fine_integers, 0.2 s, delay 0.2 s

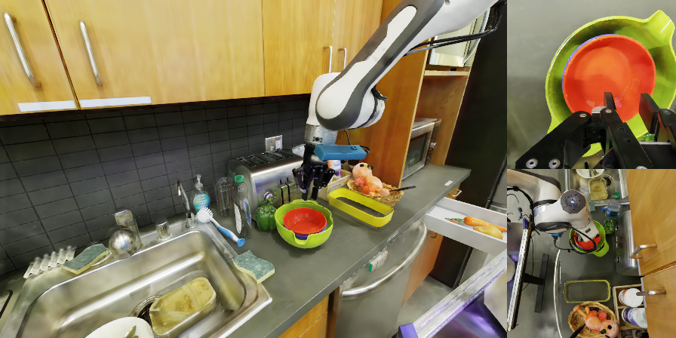R 424 196 323, 3 13 -99, 13 98 13, 30. Camera -16 584 630, 85 -39 -35, -44 -90 -6
42372,19617,32283,2138,31014,2074,2963

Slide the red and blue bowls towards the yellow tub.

43401,23978,31242,1686,31228,2060,2996
